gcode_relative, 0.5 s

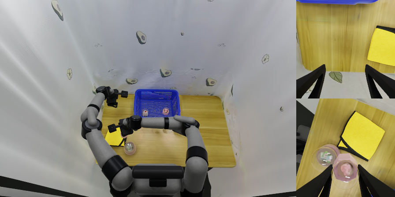R 310 202 185, -11 32 -94, 94 34 1, 43. L 533 270 187, 1 -16 -99, -100 -3 0, 67. Camera -114 26 1293, 52 1 -85, 1 -100 -1

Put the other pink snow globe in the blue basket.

T1 G91 G1 X94.5 Y-94.6 Z-0.7 A0.1 B0.2 C-5.7 S0.0
T2 G91 G1 X0.0 Y0.0 Z0.0 A0.0 B0.0 C0.0 S67.8
